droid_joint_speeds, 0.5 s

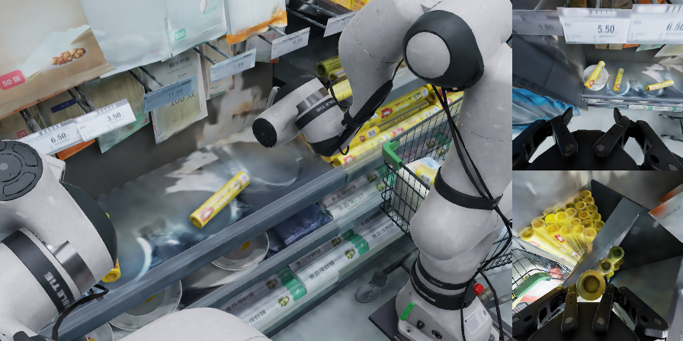R joints 2 4 6 -142 -90 109 17, 513 -473 265, 31 -91 -27, 63 -2 77, 47. L joints 9 -64 3 -163 -3 128 10, 353 361 412, 51 1 -86, 2 -100 -1, 89. Camera -264 384 1052, 58 -45 -68, -61 -79 0

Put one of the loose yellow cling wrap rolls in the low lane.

[-0.04, 0.25, -0.05, 0.34, -0.04, 0.06, -0.10, 0.92, 0.00, 0.00, 0.00, 0.00, 0.00, 0.00, 0.00, 0.01]
